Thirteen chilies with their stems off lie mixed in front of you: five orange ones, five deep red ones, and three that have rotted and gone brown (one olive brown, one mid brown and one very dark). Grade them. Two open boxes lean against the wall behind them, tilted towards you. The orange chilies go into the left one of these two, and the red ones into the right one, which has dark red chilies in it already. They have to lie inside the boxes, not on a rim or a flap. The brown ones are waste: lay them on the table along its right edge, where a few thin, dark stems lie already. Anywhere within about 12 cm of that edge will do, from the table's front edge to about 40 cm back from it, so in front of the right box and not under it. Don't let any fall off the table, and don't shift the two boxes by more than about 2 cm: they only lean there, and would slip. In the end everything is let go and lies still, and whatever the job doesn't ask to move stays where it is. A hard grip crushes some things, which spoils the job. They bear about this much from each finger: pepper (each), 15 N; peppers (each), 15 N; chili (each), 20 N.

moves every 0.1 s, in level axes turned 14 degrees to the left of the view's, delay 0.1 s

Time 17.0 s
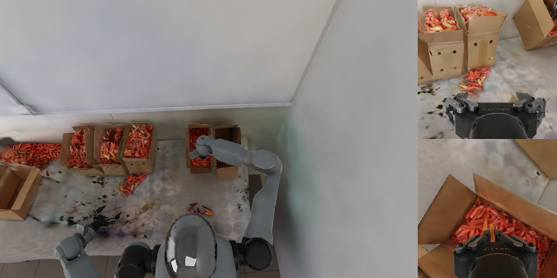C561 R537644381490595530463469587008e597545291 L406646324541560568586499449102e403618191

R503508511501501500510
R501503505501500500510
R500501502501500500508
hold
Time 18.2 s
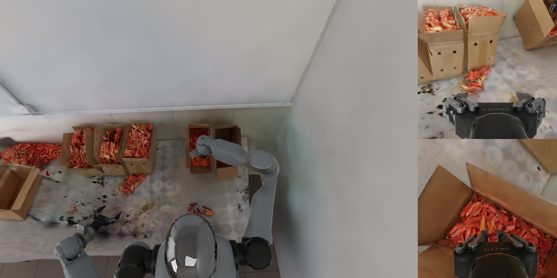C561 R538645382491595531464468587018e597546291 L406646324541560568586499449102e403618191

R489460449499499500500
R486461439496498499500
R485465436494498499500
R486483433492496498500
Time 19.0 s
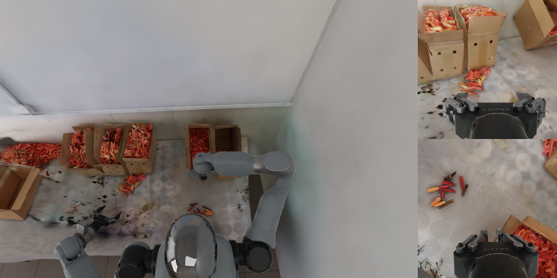C561 R529635333495599514457485589018e603530283 L406646324541560568586499449102e403618191

R493550443489493497500
R494553447490494498500e482515517
R494554450491494498500e478516518
R497553454492494497500
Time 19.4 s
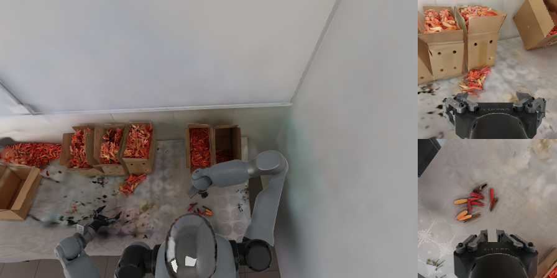C561 R525654315497600502450497586018e599537288 L406646324541560568586499449102e403618191

R496553455493496498500
R497540469496498499500
R498526479
R499511493e491501504
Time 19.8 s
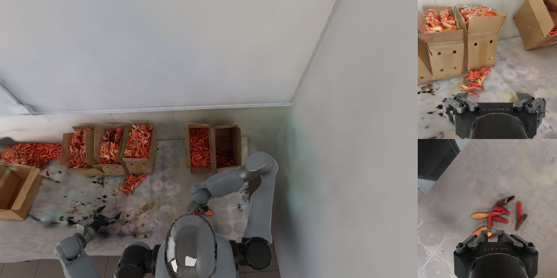C561 R524672301500600495446504584018e593547293 L406646324541560568586499449102e403618191

R500504497e493495503
hold
hold
hold
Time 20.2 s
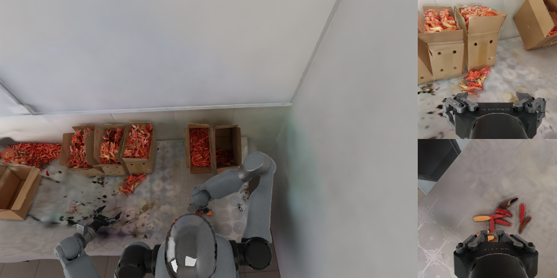C561 R523674300500600494446505584018e591548294 L406646324541560568586499449102e403618191

hold
R500510502500499500500
R500520503
R500527501
R500528500e487514506
R500521499e487507506
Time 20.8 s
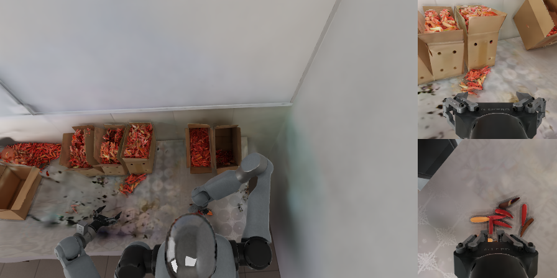C561 R523683301499600494445504583018e589552296 L406646324541560568586499449102e403618191

R502513500
R501506500500500500490
R500502500500500500490
R500500500500499500493
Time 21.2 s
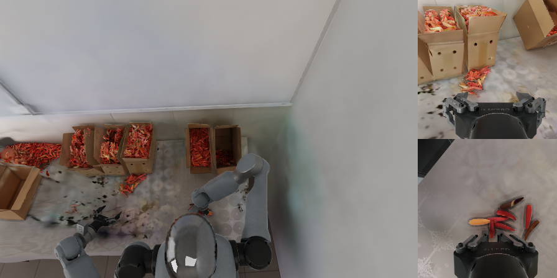C561 R523686301500600494445504583012e586554297 L406646324541560568586499449102e403618191

hold
hold
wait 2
R501493502
R502486505
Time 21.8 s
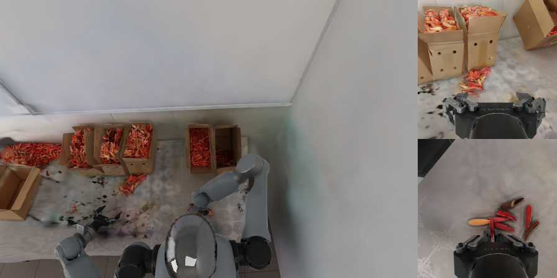C561 R524686301500600494444505583007e587552297 L406646324541560568586499449102e403618191

R509469510500502500500
R516456513500504500500
R518460514502504500500
R516470510503504500500
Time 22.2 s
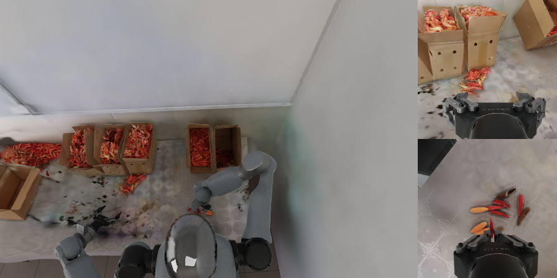C561 R528674305500600495447504584007e591543294 L406646324541560568586499449102e403618191

R509485502e506481492
R502494500e499489498
hold
hold
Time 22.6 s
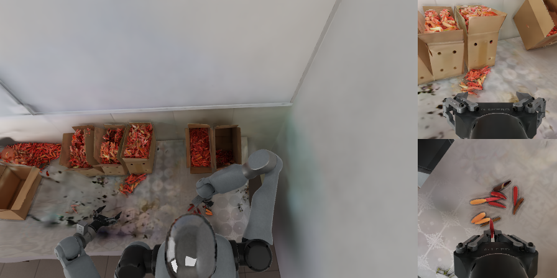C561 R532668307500600497449503586007e594536290 L406646324541560568586499449102e403618191

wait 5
R508490504501502501500
R516480508502504500500
R533464517505508500500
R544454522506511500500e528454461
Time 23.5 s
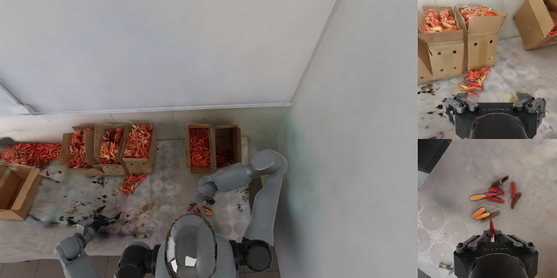C561 R537662309499600499453501588007e598531286 L406646324541560568586499449102e403618191

R551453531508514501500e527454455
R552457538510514500500
R551465543510514501500
R549469548510513502500
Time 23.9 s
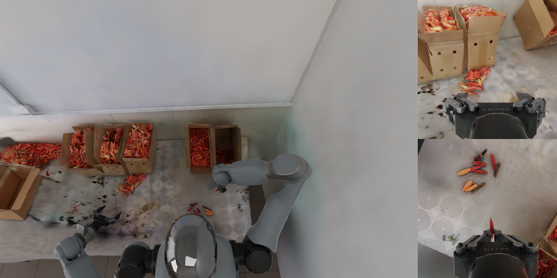C561 R557644320499599510470490595007e609517270 L406646324541560568586499449102e403618191

R547479558510513501500e509492483
R544486564510512501500e501498497
R537499568509508501500
R532509570509505501500
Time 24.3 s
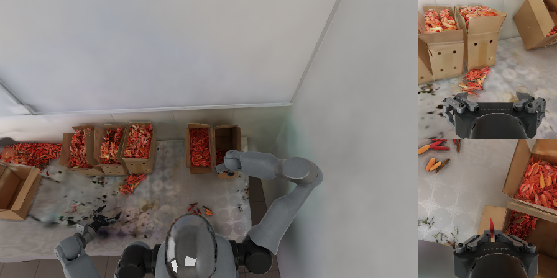C561 R574636342499597524485476596007e613515264 L406646324541560568586499449102e403618191

R525525567507503499500
R519535564506502499500
R512546553504500499500
R511551543
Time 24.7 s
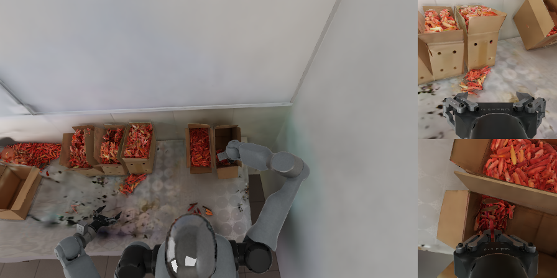C561 R583647368500594534488467593007e610526275 L406646324541560568586499449102e403618191

R506541526
R505527515
R503512508501501500514
R501505504501501500514
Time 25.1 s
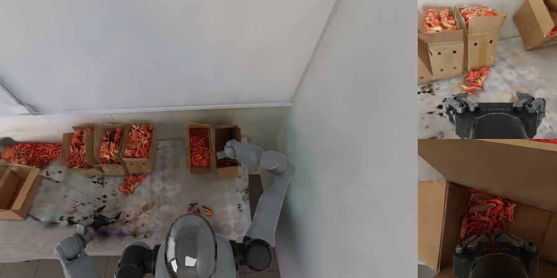C561 R585661377500594534488466593009e605538284 L406646324541560568586499449102e403618191

R501501502500500500511
hold
hold
hold
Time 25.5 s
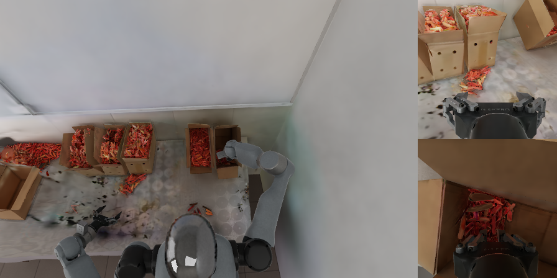C561 R585661378500594535488465593021e605539285 L406646324541560568586499449102e403618191

hold
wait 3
R499489496
R498478491
R497461478
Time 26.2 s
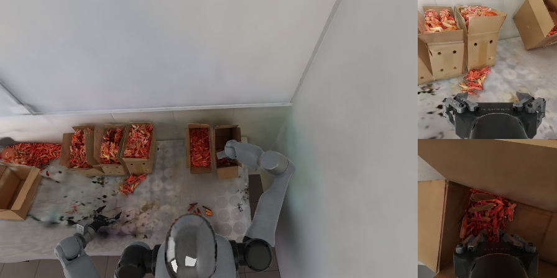C561 R585659377500594534488466593021e606537283 L406646324541560568586499449102e403618191

R495451464
R489454451498500501500
R485462443496500501500
R480474436494503502500
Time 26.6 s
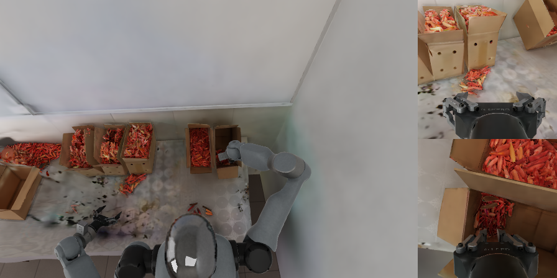C561 R583642362501594533489467594021e612523272 L406646324541560568586499449102e403618191

R477482434494506504500
R470494435493510505500
R466500437492514506500
R461509440492517507500e483481503
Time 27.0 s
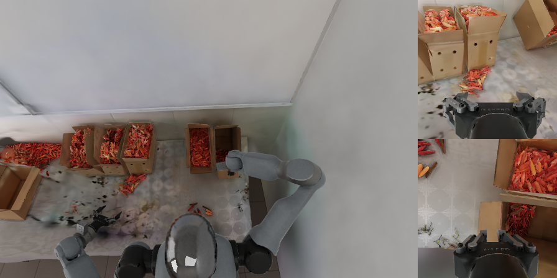C561 R572637333500597522507478597021e615515263 L406646324541560568586499449102e403618191

R460515443492519506500e463467514
R463521446492521503500
R461525449491521503500
R457531454491521503500e467509536
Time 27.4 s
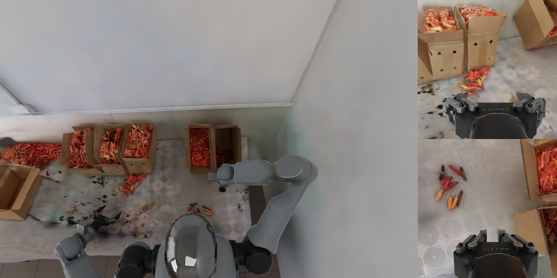C561 R558643313496599513537489592021e606511268 L406646324541560568586499449102e403618191

R455533459492521502500e459512541
R455537462493519501500
R455540465493518501500
R458542469494516501500
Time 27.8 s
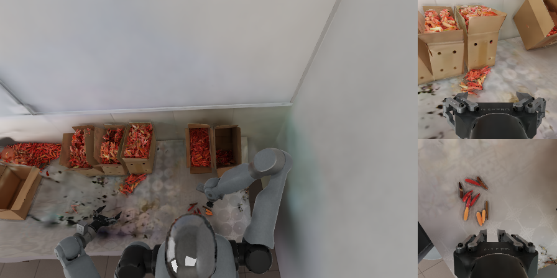C561 R539658296495600504565500576021e592518283 L406646324541560568586499449102e403618191

R462542475496513501500
R475532481498508500500e497552520
R487523488499504500500e512548510
R494511494499503501500
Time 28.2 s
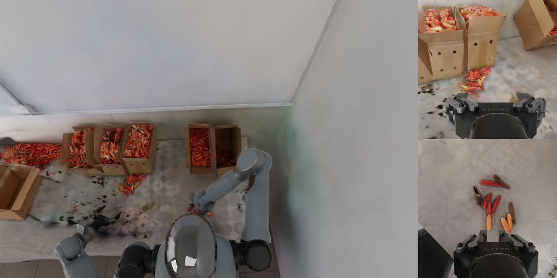C561 R527672287495600500576504565021e583535295 L406646324541560568586499449102e403618191

R499503499
hold
hold
hold
hold
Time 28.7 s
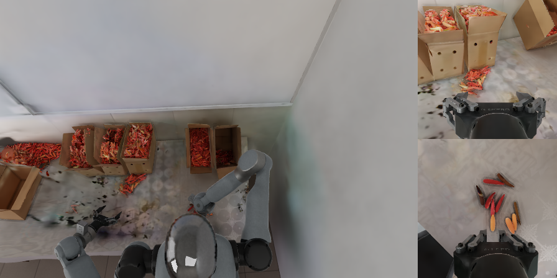C561 R526674286494600500577505564021e585541296 L406646324541560568586499449102e403618191

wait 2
R500510502
R500520504
R500527501e509537502
R500528500e512541501
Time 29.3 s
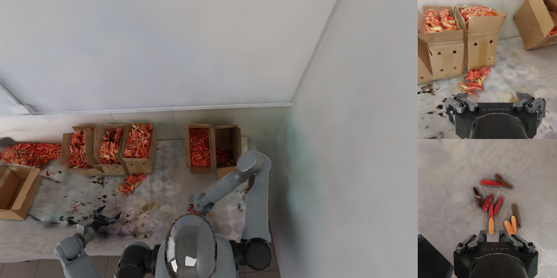C561 R526679287495600501577504564021e585544296 L406646324541560568586499449102e403618191

R499521497
R499513499
R500506500500500500487
R500503499500500500487
